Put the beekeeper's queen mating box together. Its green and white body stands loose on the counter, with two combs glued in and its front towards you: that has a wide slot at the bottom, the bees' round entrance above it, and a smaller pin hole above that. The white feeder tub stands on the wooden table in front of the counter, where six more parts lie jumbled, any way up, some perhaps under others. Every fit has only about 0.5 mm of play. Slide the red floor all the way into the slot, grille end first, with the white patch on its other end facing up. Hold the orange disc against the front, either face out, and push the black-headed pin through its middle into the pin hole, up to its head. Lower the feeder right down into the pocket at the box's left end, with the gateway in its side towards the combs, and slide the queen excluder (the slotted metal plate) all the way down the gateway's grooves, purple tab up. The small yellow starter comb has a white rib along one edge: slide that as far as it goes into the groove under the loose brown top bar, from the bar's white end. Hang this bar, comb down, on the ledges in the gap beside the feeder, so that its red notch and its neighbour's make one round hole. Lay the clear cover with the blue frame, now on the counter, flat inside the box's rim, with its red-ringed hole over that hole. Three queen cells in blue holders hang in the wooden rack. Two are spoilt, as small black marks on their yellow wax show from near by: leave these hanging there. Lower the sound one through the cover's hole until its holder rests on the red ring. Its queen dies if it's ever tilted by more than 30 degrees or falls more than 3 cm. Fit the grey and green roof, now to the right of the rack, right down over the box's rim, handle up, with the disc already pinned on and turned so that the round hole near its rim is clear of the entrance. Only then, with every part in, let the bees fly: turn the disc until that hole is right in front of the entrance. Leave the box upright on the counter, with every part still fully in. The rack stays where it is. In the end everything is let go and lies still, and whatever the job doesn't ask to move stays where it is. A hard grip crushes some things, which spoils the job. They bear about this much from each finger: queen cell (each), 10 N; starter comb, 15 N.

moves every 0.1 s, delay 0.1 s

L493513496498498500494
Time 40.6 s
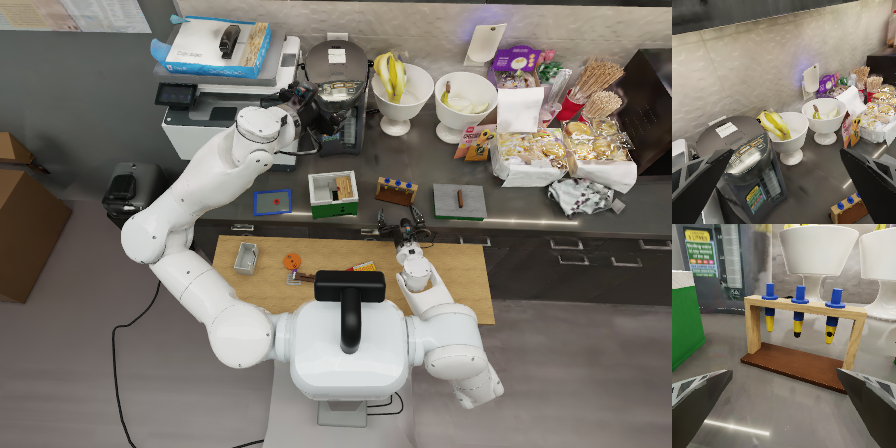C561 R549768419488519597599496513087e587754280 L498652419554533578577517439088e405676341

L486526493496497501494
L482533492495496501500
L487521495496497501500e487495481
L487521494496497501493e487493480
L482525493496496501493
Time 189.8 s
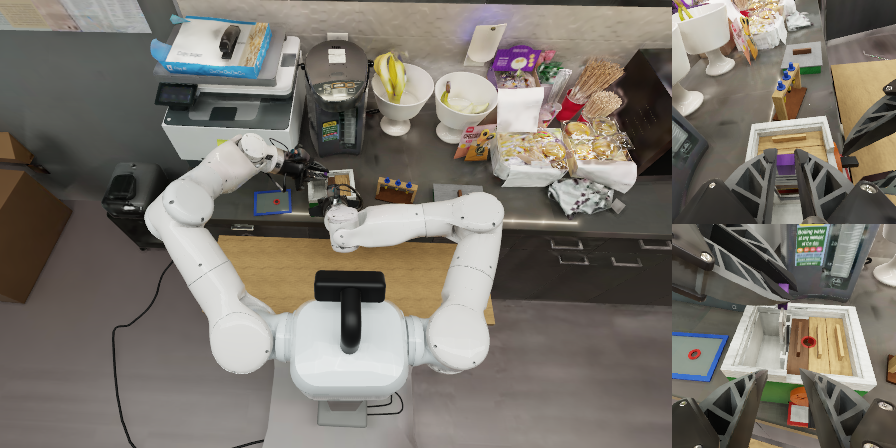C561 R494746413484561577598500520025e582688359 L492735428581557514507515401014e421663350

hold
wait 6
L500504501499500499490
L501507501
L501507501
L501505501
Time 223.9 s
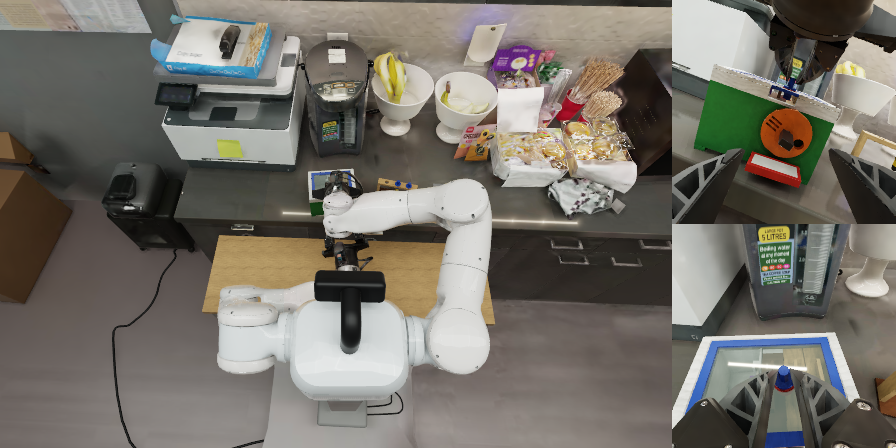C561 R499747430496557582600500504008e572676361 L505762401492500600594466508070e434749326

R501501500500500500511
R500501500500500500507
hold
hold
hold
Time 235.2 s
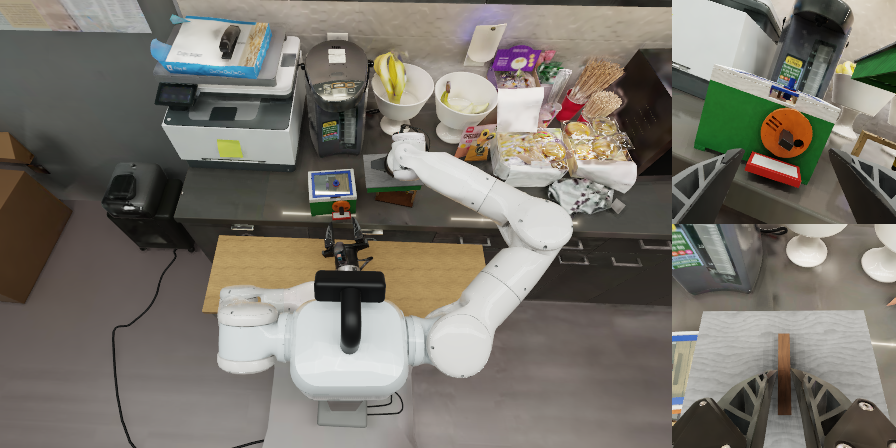C561 R539726428500585553600497505010e602669344 L505762401492500600594466508070e434749326

R476497502
R469499503
R461499502500498500491
R476499502
R476499502
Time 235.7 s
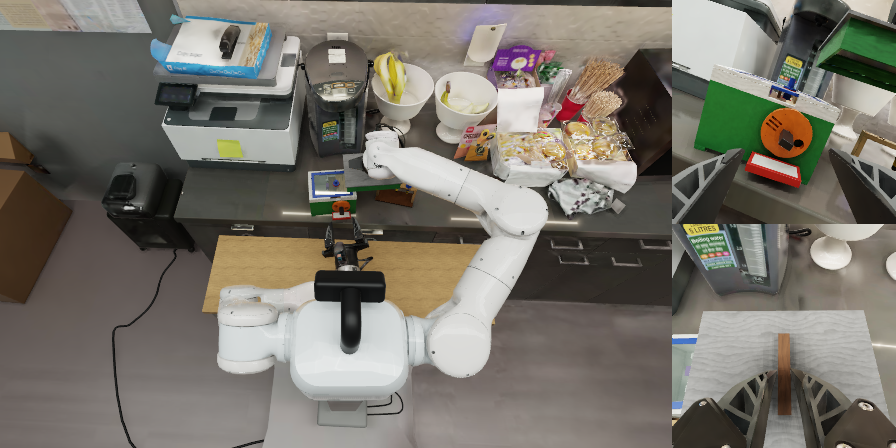C561 R526727429499585553600497506010e592668351 L505762401492500600594466508070e434749326

R469501503
R461502502
R478500502
R478500502500499500491
R472501503
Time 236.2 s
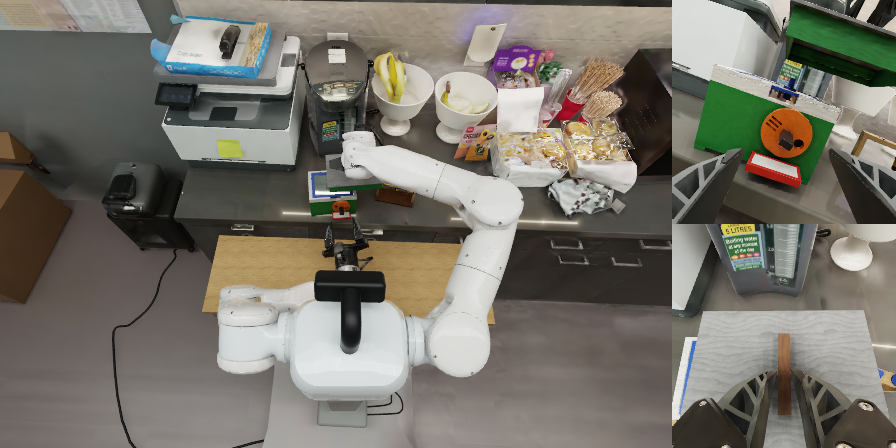C561 R513728430499585553600497507010e582667356 L505762401492500600594466508070e434749326

R468502501
R480500502
R484502502
R486504501
R487505500
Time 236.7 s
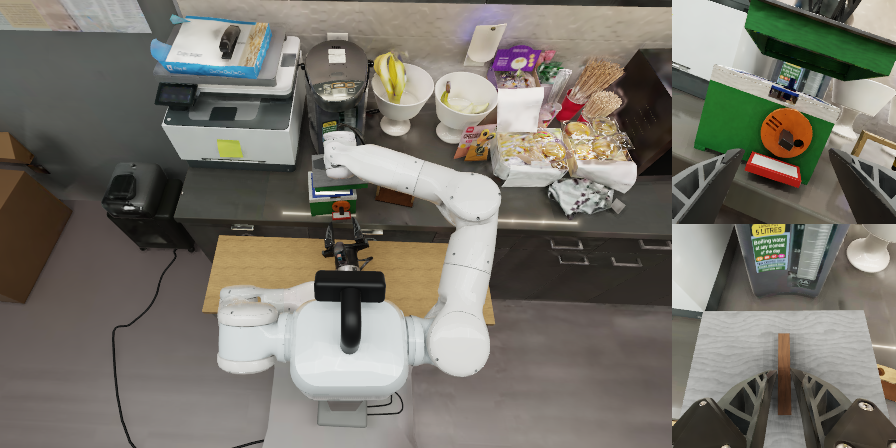C561 R502729430499585553600497507010e572668359 L505762401492500600594466508070e434749326

R490503501
R491503501
R492503501
R493503501
R493502501
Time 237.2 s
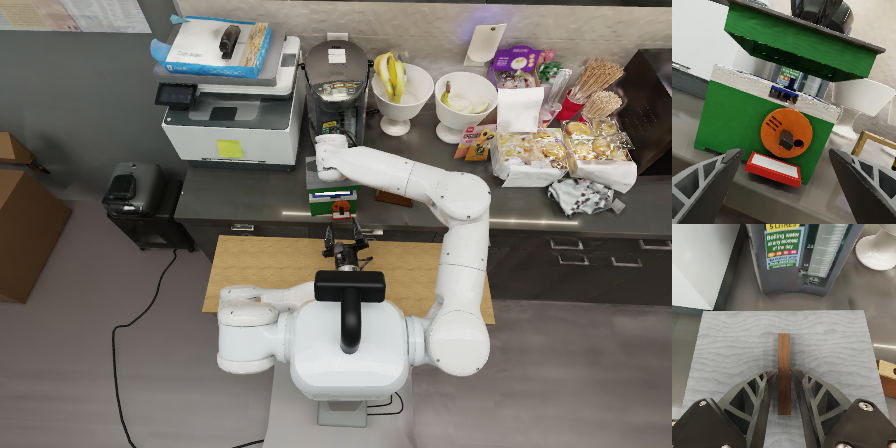C561 R497731430499585553600497507010e568669360 L505762401492500600594466508070e434749326

R493502501
R495501500
R498500500
hold
hold
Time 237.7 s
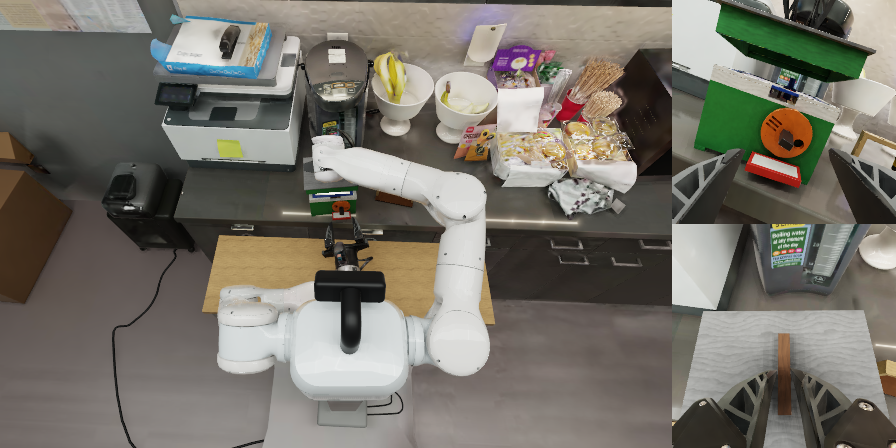C561 R495732431499585553600497507010e566670360 L505762401492500600594466508070e434749326

R499508501500499500490
R498516501
R499518500
R499514500
R499509500
R499507499
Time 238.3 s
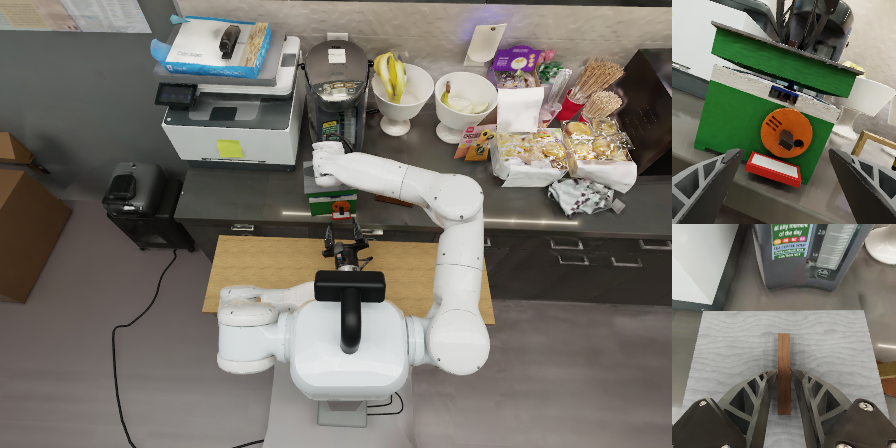C561 R495738431499585553600497508010e566672361 L505762401492500600594466508070e434749326

R499504499
R500502499
R501500500
R502500500
R503499501
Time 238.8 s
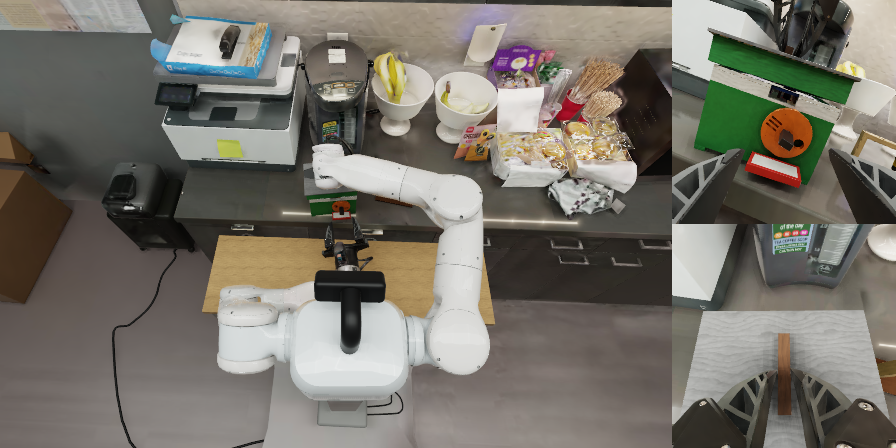C561 R495740431498585553600497508010e566673361 L505762401492500600594466508070e434749326

R502499501
R502500500
R502501500500500502490
R502502500
R502502500500500503490
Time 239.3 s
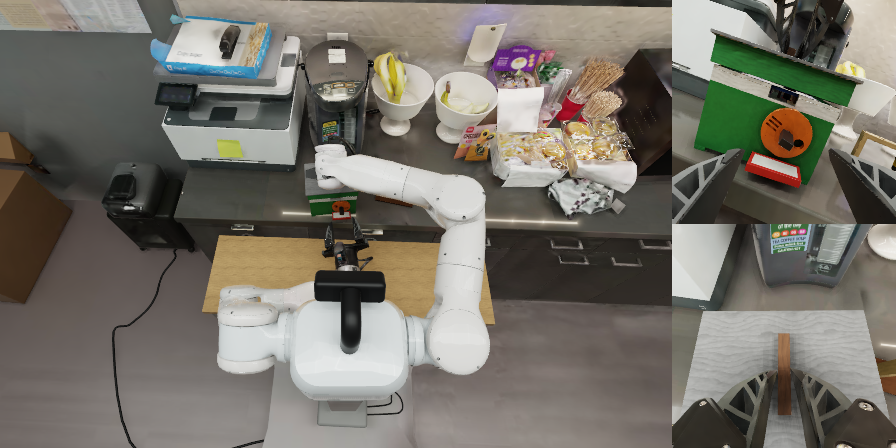C561 R496740431497585553600498508010e568673361 L505762401492500600594466508070e434749326

R502501499
hold
R501499499
hold
R501499499
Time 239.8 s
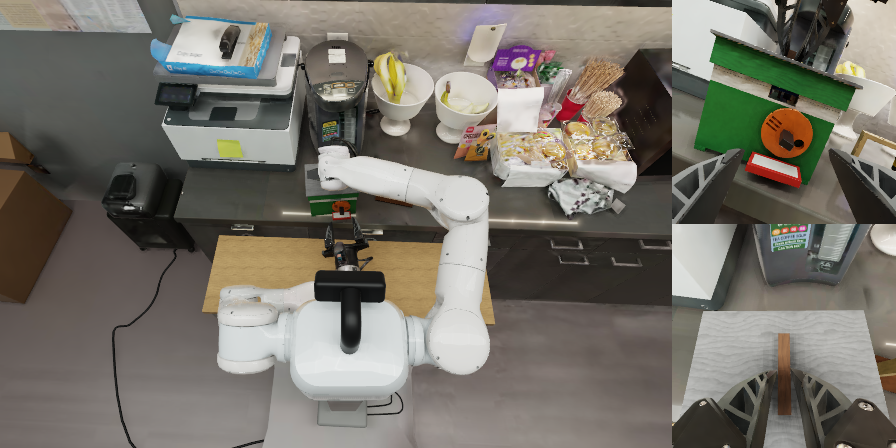C561 R496741430495585553600500509010e570673361 L505762401492500600594466508070e434749326

hold
R501500499501500500490
R501500498503500500490
R501501498504500500490
R501502498504500500490
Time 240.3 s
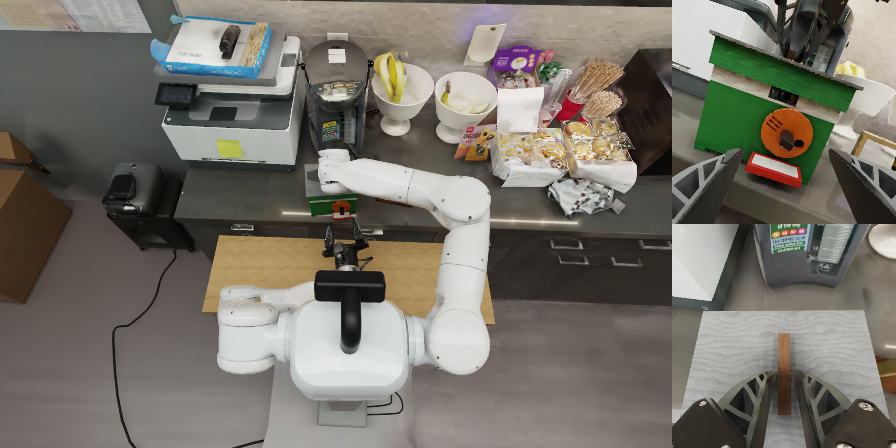C561 R496741430495583556600500508010e570674361 L505762401492500600594466508070e434749326

R500503498
R500503499
R500502500
R501502500
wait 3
R500503500
R500505501
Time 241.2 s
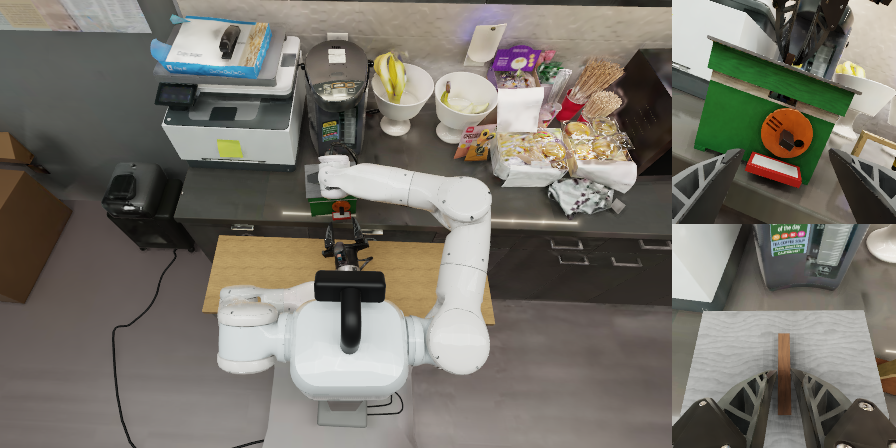C561 R496742429495582558600500508010e571674360 L505762401492500600594466508070e434749326

R500504501
hold
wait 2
R500500500500499500517
R500500500500499500517
R500500500500500500512
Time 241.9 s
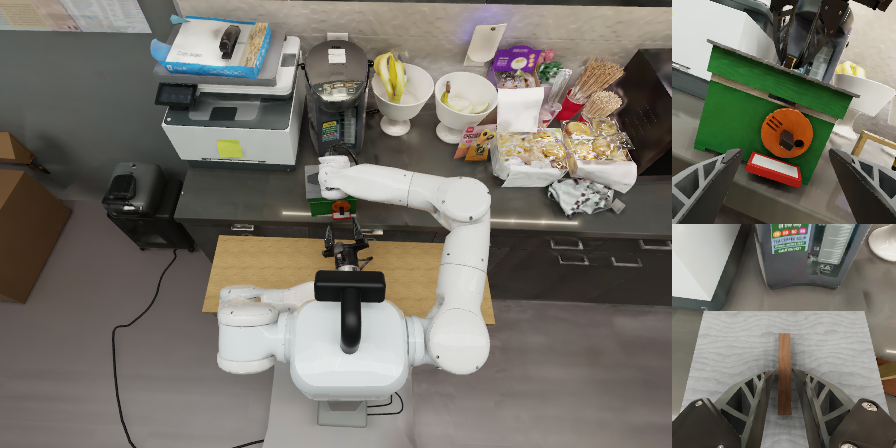C561 R496743430495582558600500509018e571674361 L505762401492500600594466508070e434749326

hold
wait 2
R500485495
R501471491
R500460492
R500460491
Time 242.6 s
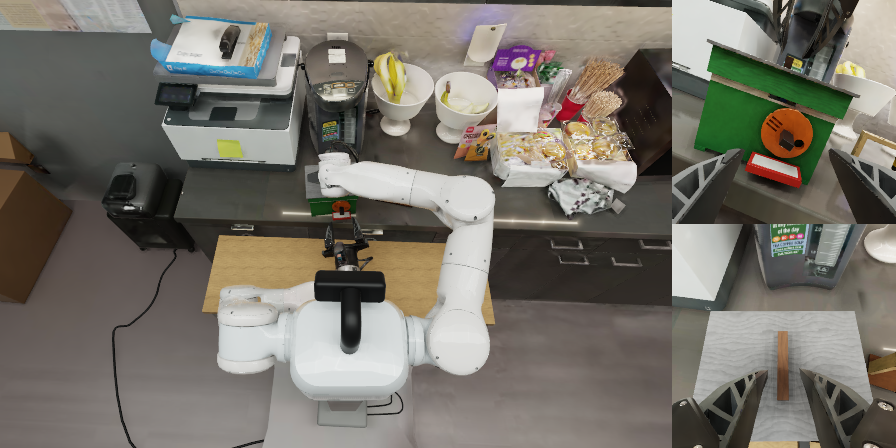C561 R497737427495582557600500509025e572672360 L505762401492500600594466508070e434749326

R499475495
R499489500
R501498501
R501498501
R501498501
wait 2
L499500511501500492500
L498499521502500486500
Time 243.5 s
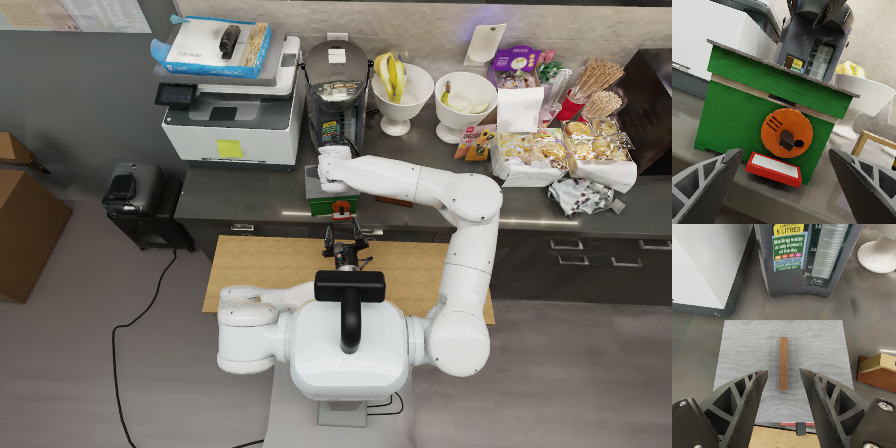C561 R497729425495582557600500509025e573668358 L505762401492500600593463508070e434749326

L497498517502499491500e503507489
L498498514501499493500e505510484
L497503512499499492500
L497501513500499493500
L498500511501499495500e506506491
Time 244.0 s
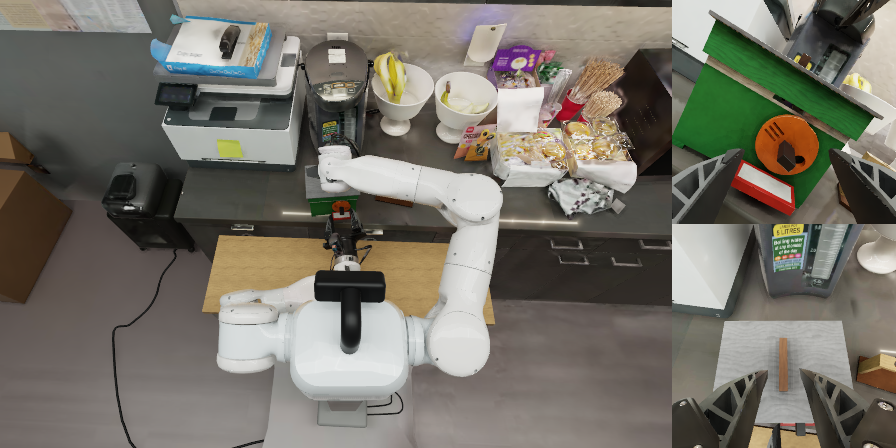C561 R497729425495582557600500509025e573668358 L504762409491500600585448508070e435751323

L499499509501500496500e506508487
L498502506
L498502507
L499500508
L499499508e505503496
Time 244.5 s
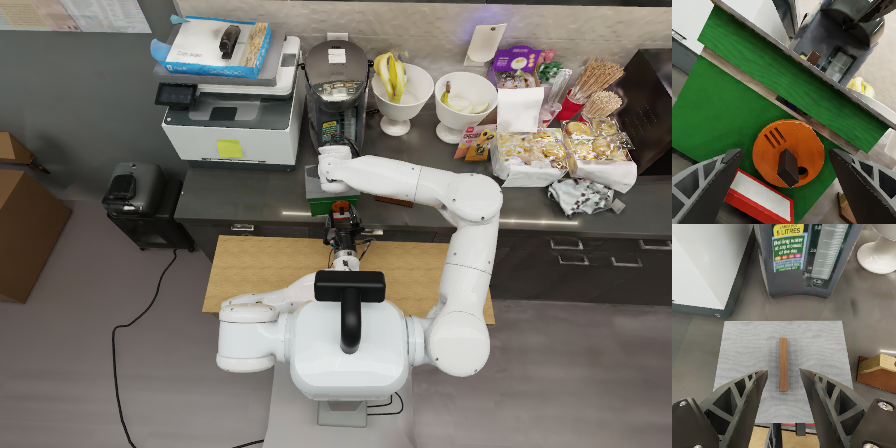C561 R497729425495582557600500509025e573668358 L503762414491500600583444507070e437753320

L500499506e506504494
L500502501499499500495
L500501500500500500495
L500500500500500500495
L500500500500500500495
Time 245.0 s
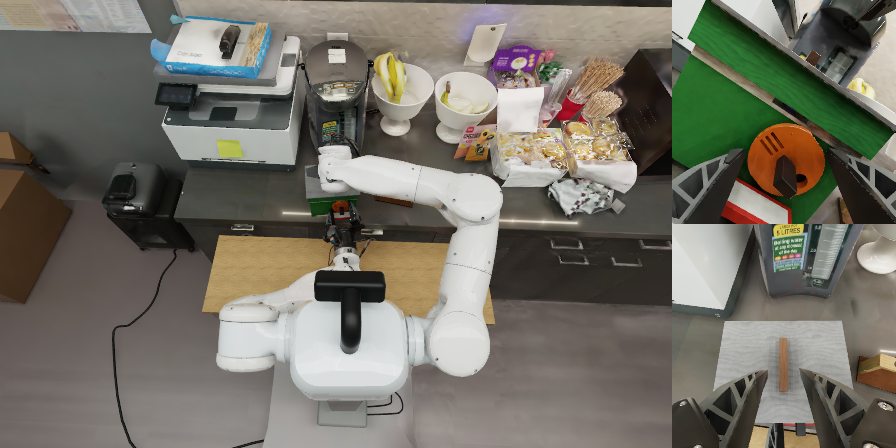C561 R497729425495582557600500509025e573668358 L503761415491500600583444507065e438753319

L500500500500500500495
L500501500500500500495
L500501500500500500495
L500501500500500500495
L500500500500500500495
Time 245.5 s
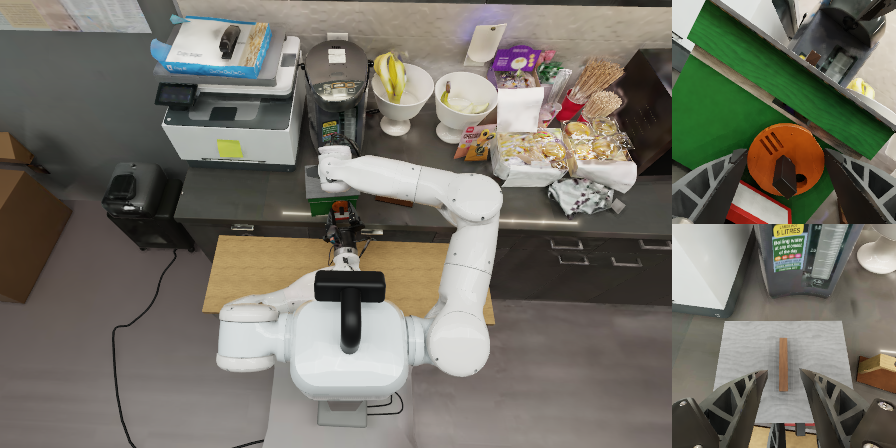C561 R497729425495582557600500509025e573668358 L503761415491500600583444507060e438753319

L500500500500500500495
L500500500500500500508
hold
hold
hold
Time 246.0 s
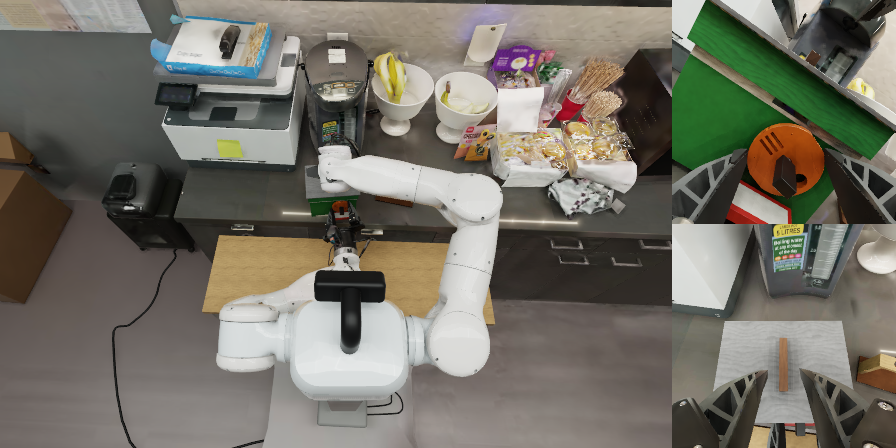C561 R497729425495582557600500509025e573668358 L503761415491500600583444507060e438753319

L500500500498500514500
L500501500497500528500
L500501500497500531500
L500501500497500531500e502500502
L500501500496500532500e502501500
L500502500496499531500
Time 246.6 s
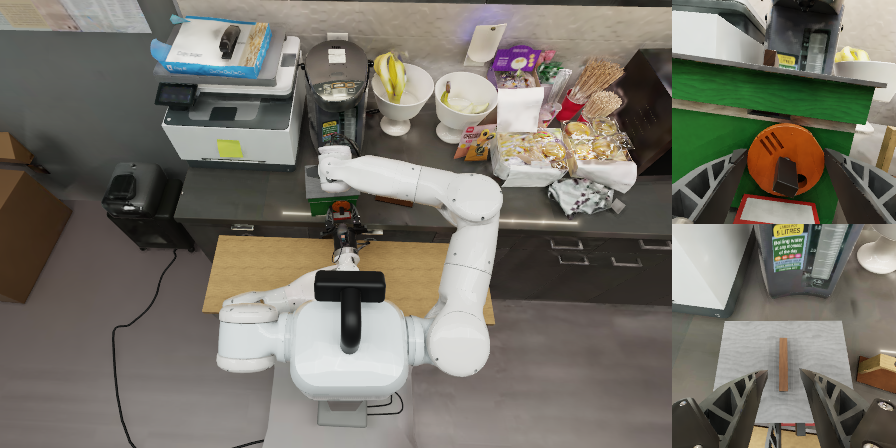C561 R497729425495582557600500509025e573668358 L504761415491500600599492509060e437752322

L500501500496500531500
L500501500496500532500
L500501500497500532500e500500501
L501501500497500532500e501501499
L500502500497500517500
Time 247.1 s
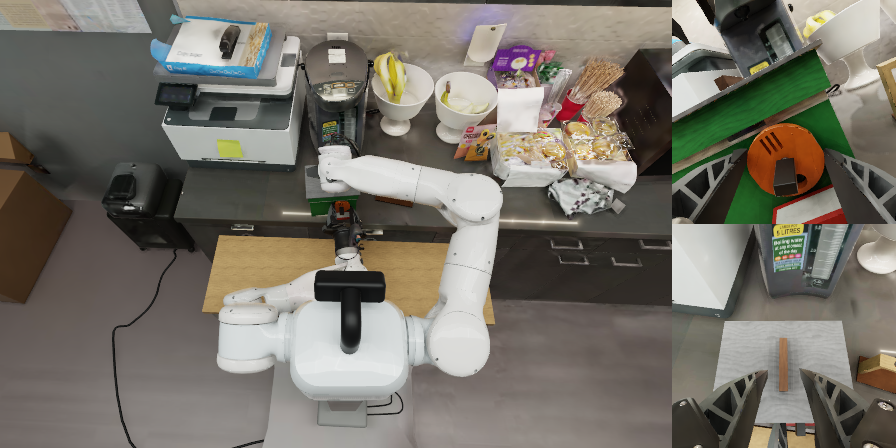C561 R497729425495582557600500509025e573668358 L504761415491500600586550508060e437751324

L500501500499501504500
hold
hold
hold
hold
L500501500500500500514
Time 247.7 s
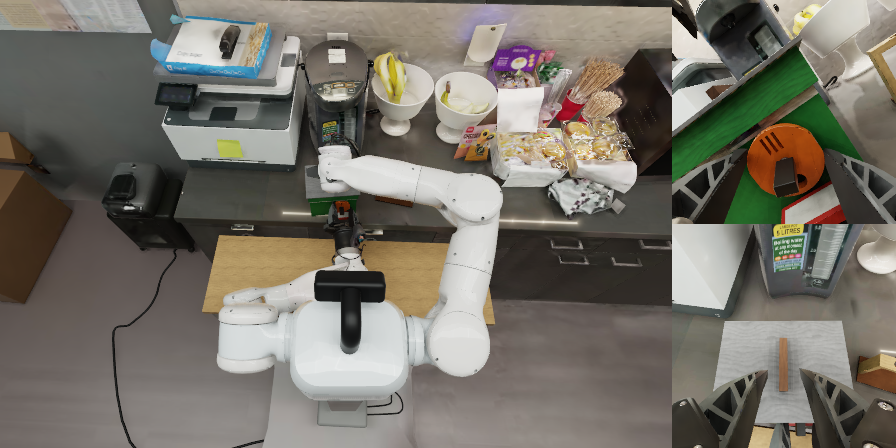C561 R497729425495582557600500509025e573668358 L504761415491500600581558507060e437751324

L500501500500500500508
hold
hold
hold
hold
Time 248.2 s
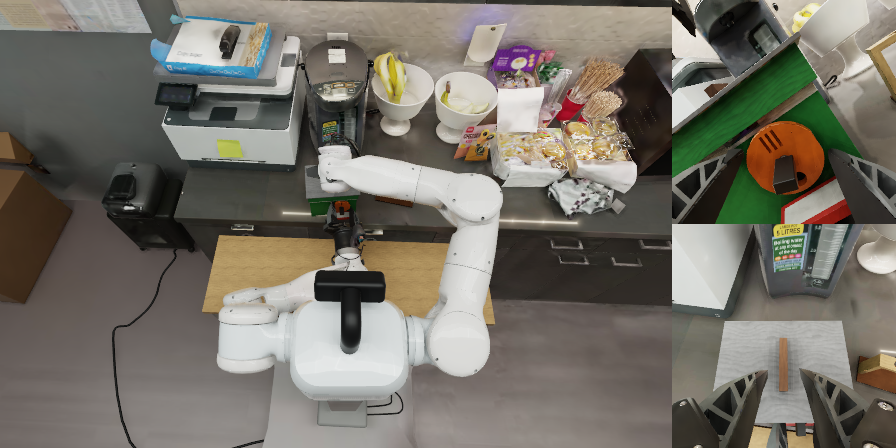C561 R497729425495582557600500509025e573668358 L503762415491500600581558507068e437751323

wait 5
L501499492500500500493
L502498484500501500493
L502499487
L500500489500500500476e501507484
L500499488500499500476e503509481
L500503487499499499488
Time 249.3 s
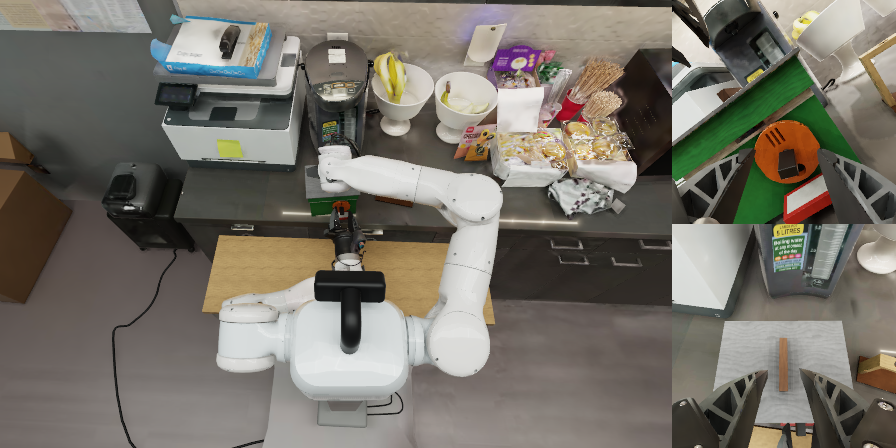C561 R497729425495582557600500509025e573668358 L504761410492499600581558507046e437753320

L501500492
L500499494500500500482
L500499493500500500482e502505487
L500500495500500500490e503506485
L499502498499500500488
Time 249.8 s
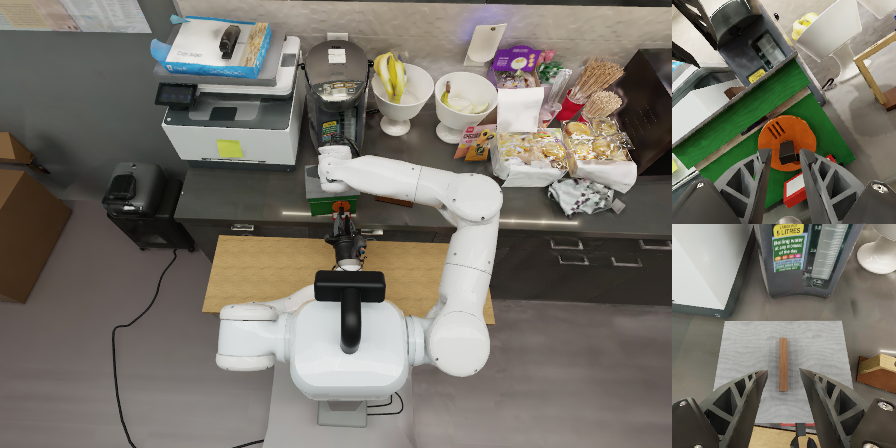C561 R497729425495582557600500509025e573668358 L504761405492499600581558507022e437755315

L500500500500500500489
L500499501500500500484
L499500501500499500488e502502496
Le502502496
hold
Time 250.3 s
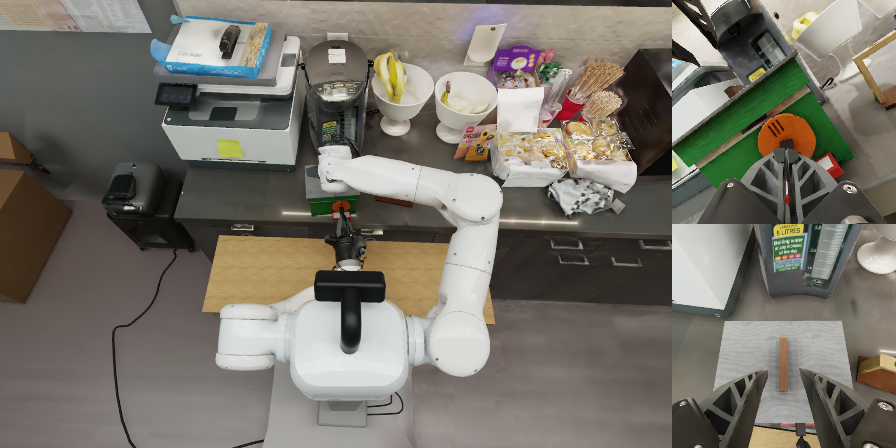C561 R497729425495582557600500509025e573668358 L504761405491500600581558507000e438756312

hold
hold
L500500502
L500499504
L499499505
L499499506
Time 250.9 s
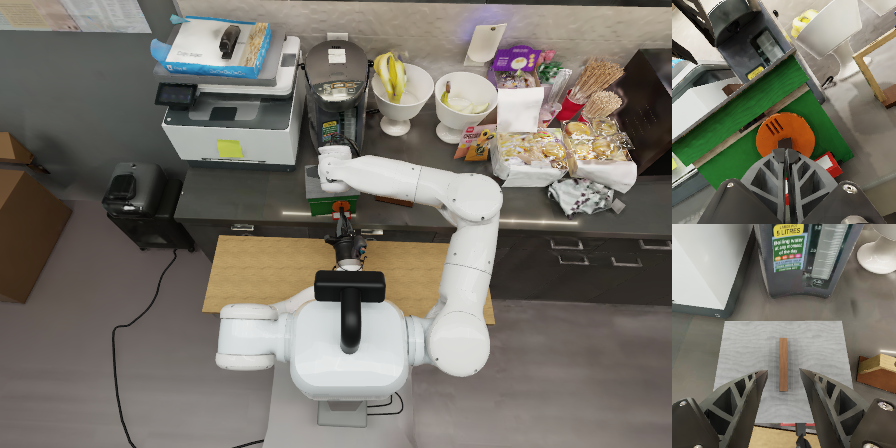C561 R497729425495582557600500509025e573668358 L504762406491500600581558507000e438756312

L499500504
L500499502e502502495
Le502502495
hold
hold
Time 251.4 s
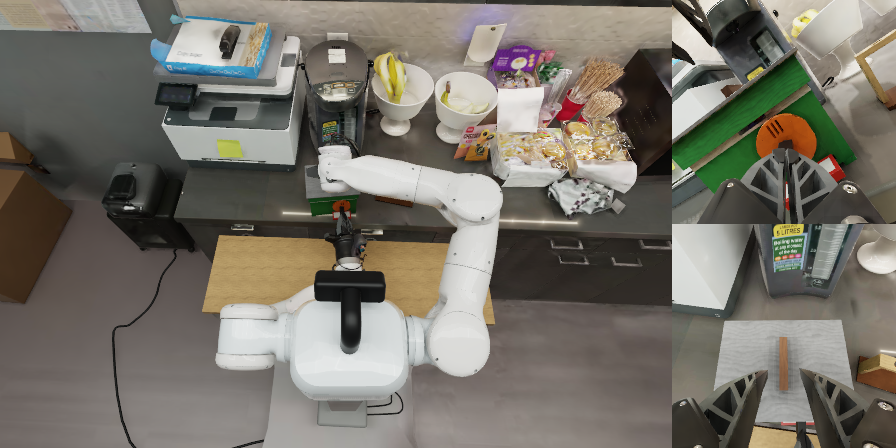C561 R497729425495582557600500509025e573668358 L504761407491500600581558507000e439756312

hold
L500500495500500500540
L501500491500500500540
L502499489500500500529
L502500490500500500509
L502500491
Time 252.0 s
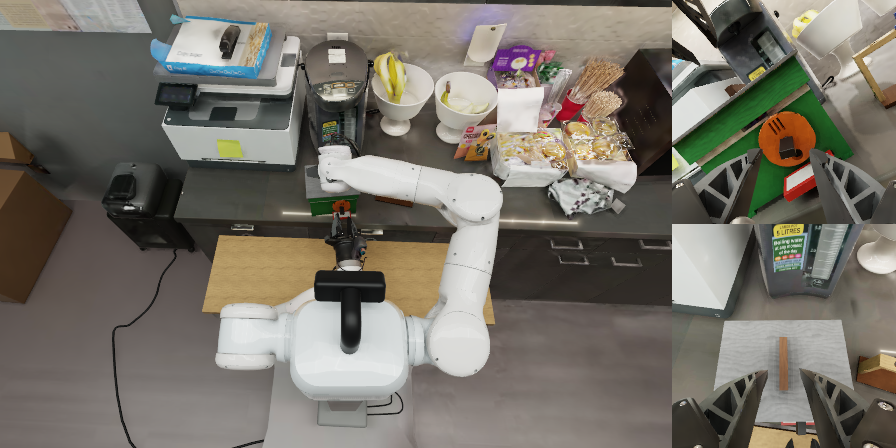C561 R497729425495582557600500509025e573668358 L504761404491500600581558507039e439757310

L502500491e504504488
L502499491e505504486
L501501492499499499500
L501500496
hold
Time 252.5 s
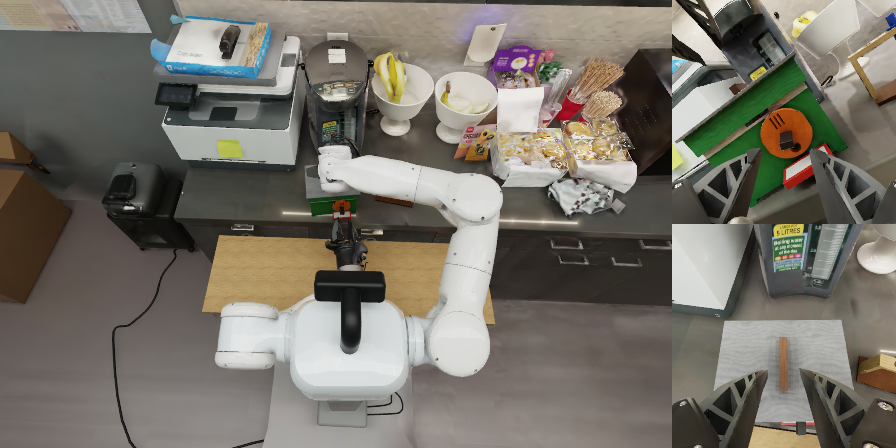C561 R497729425495582557600500509025e573668358 L505762401490500600581558508039e440758306

hold
hold
hold
hold
hold
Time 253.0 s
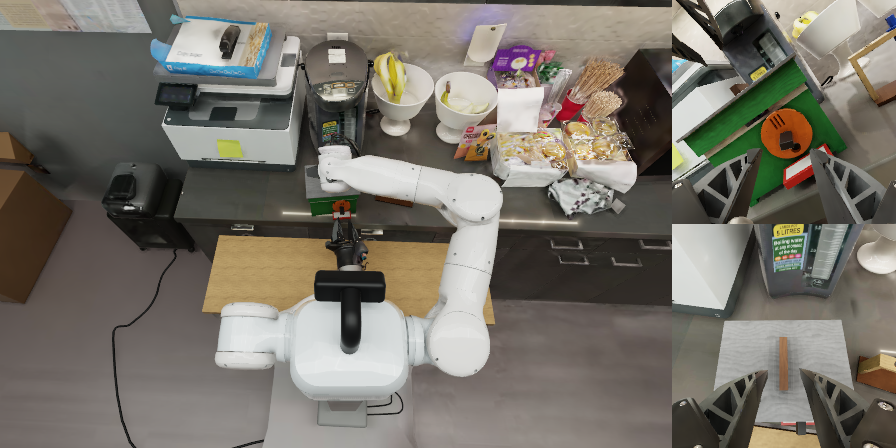C561 R497729425495582557600500509025e573668358 L505761401490500600581558508039e440758306

hold
hold
hold
hold
hold
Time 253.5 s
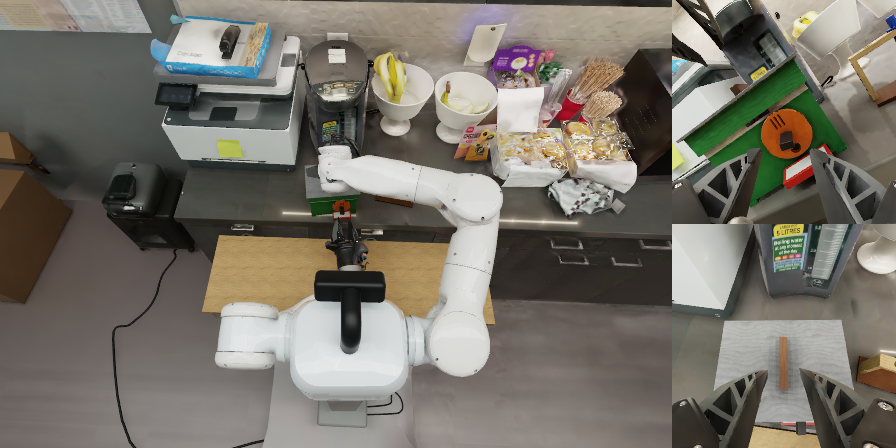C561 R497729425495582557600500509025e573668358 L505761401490500600581558508039e440758306

hold
hold
hold
hold
hold
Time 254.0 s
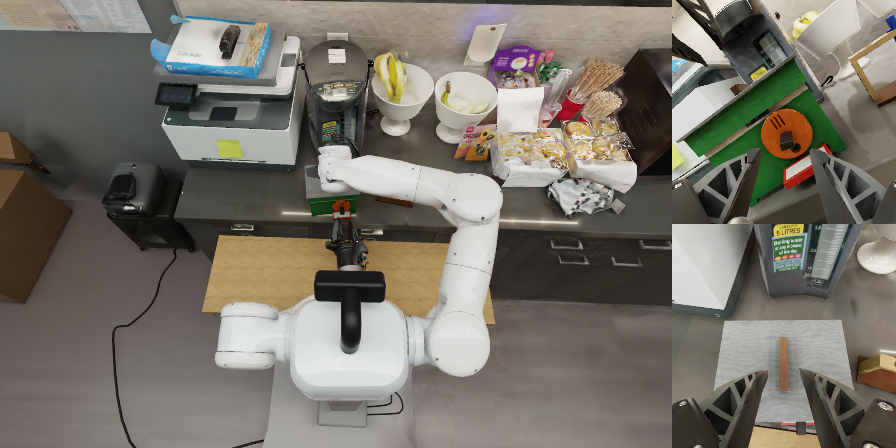C561 R497729425495582557600500509025e573668358 L505761401490500600581558508039e440758306

done
